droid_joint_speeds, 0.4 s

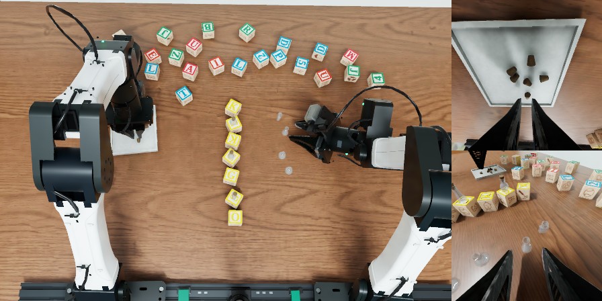R joints -4 116 45 17 -60 -51, 372 -139 30, 36 83 -43, 92 -40 -1, 38. L joints -3 127 94 -70 1 -6, 363 239 34, -22 -1 -98, 8 -100 -1, 16. Camera 20 42 877, 34 -1 -94, 0 -100 2

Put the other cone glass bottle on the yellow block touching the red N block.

[0.02, 0.03, 0.00, 0.06, 0.01, 0.03, 0.59, 0.00, 0.02, 0.01, 0.01, 0.00, 0.01, 0.82]
